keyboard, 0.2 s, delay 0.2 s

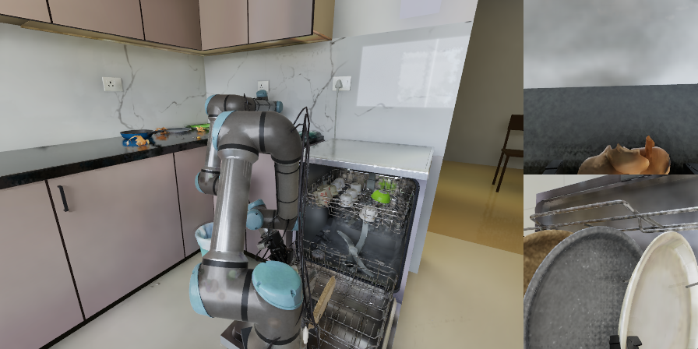R 113 706 892, 46 83 -32, -68 56 47, 7. L 61 260 1936, 20 88 43, 81 9 -58, 87. Camera 1115, 0 30 95, 100 0 0

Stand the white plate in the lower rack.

R> f1 x7
